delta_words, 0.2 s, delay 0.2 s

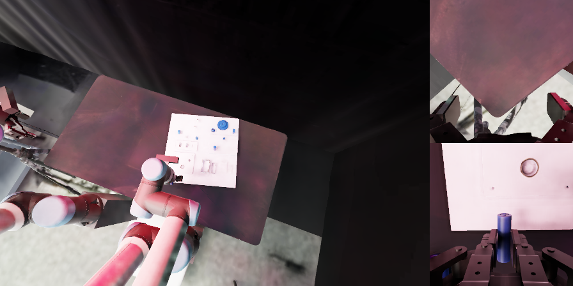R -203 904 106, -1 100 0, 99 0 -11, 13. L -723 679 281, 0 100 0, 51 0 -86, 85. Camera 976, 0 95 30, 100 0 0

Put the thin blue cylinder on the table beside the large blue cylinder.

R left 129 down 4 near 28 ccw 1 close 13 L right 0
